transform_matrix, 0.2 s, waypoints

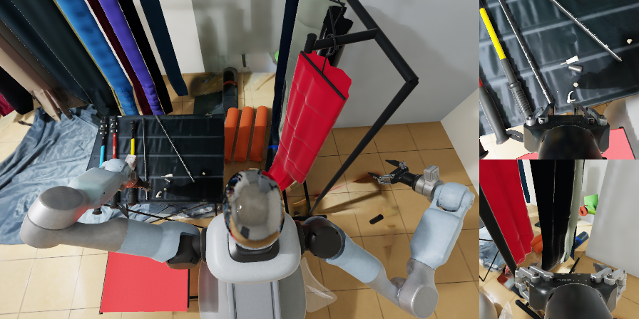R 306 -568 220, 70 39 -60, 49 -87 0, 104. L 327 455 101, 15 -4 -99, -32 -95 -1, 33. Camera -133 29 1232, 46 -1 -89, -7 -100 -2
right matrix: 0.520 0.489 0.700 0.306 0.289 -0.872 0.395 -0.568 0.804 -0.003 -0.595 0.220; gripper: 0.104
left matrix: 0.935 -0.322 0.148 0.327 -0.319 -0.947 -0.040 0.455 0.153 -0.010 -0.988 0.101; gripper: 0.033

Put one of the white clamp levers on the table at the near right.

left matrix: 0.932 -0.339 0.126 0.308 -0.335 -0.941 -0.048 0.441 0.135 0.002 -0.991 0.098; gripper: 0.032
